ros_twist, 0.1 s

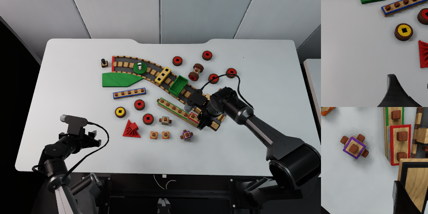R 274 -136 138, 7 4 -100, 80 -60 3, 31. L 197 314 172, 56 -10 -82, -17 -99 0, 37. Camera -5 37 954, 37 1 -93, 2 -100 0

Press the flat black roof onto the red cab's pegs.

right_twist: {linear: {x: 0.039, y: 0.029, z: -0.123}, angular: {x: -0.08, y: 0.07, z: 0.08}}
right_gripper: {position: 0.016}
left_twist: {linear: {x: 0.000, y: 0.000, z: 0.000}, angular: {x: 0.00, y: 0.00, z: 0.00}}
left_gripper: {position: 0.038}
